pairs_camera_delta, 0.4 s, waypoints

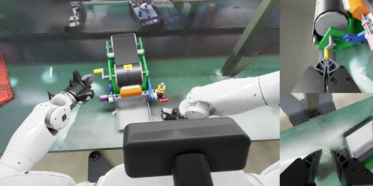R 142 124 884, -24 37 90, -91 -41 -7, 26. L -207 -75 848, 37 -59 72, 6 79 61, 0. Camera 872, 0 -50 -87

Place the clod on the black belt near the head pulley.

R: position x=+82 y=-5 z=-17 rotation rx=-15.5 ry=+2.2 rz=+41.2 grip=+1 | L: rotation rx=-0.1 ry=+0.0 rz=+0.1
